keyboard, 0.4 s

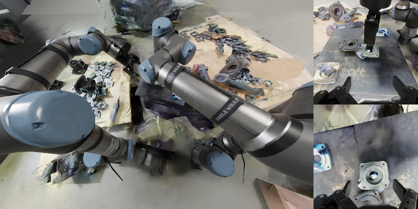R 17 505 407, 2 100 3, -90 0 43, 87. L -127 485 455, 72 67 -20, -27 0 -96, 88. Camera 567, -3 93 38, 100 3 0

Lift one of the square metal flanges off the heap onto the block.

R> a1 f1 w1 q1
